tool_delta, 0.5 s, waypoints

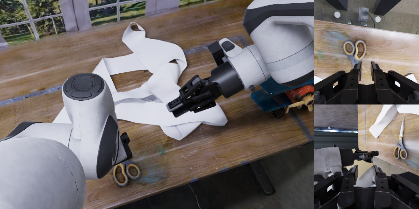R 48 606 381, -85 42 -31, 40 91 14, 30. L -130 737 307, -2 100 2, -90 -1 -44, 18. Camera 880, 0 84 54, 100 0 0

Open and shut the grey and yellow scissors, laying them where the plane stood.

R500500500500500500499 L511495498502503501500
